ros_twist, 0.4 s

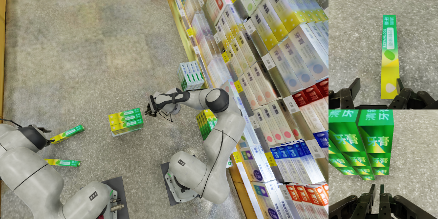R 477 -148 92, -2 63 -78, 100 4 0, 12. L 468 551 66, 12 -51 -85, -97 -26 2, 72. Camera 101 -24 1317, 28 -21 -94, -26 -96 13

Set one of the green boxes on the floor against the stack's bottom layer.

right_twist: {linear: {x: 0.000, y: 0.024, z: -0.009}, angular: {x: 0.00, y: 0.00, z: 0.00}}
right_gripper: {position: 0.012}
left_twist: {linear: {x: -0.008, y: -0.045, z: -0.093}, angular: {x: 0.00, y: 0.00, z: 0.00}}
left_gripper: {position: 0.072}
